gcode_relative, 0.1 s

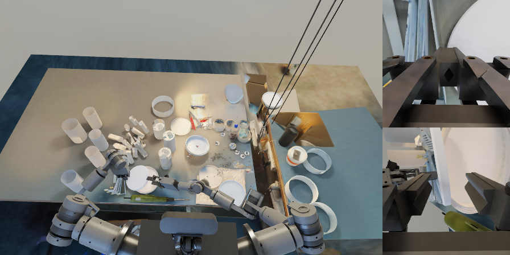R 378 245 71, 27 85 -45, -14 -43 -89, 45. L 404 421 37, 0 0 -100, 14 -99 0, 0. Camera -129 6 1463, 56 -1 -83, 3 -100 2

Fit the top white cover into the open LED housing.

T1 G91 G1 X2.1 Y4.0 Z-0.2 A-0.1 B-0.5 C0.6 S44.8
